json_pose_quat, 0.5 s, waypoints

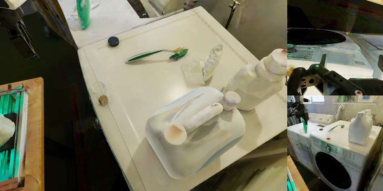R 344 72 172, -8 1 -100, -25 97 3, 88. Camera 578 -350 542, 12 44 -89, 96 -27 0
{"arm": {"position": [0.344, 0.072, 0.172], "rotation": [0.039, 0.125, -0.991, -0.008], "gripper": 0.088}}

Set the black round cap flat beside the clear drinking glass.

{"arm": {"position": [0.533, 0.157, 0.117], "rotation": [0.012, 0.404, -0.915, -0.003]}}
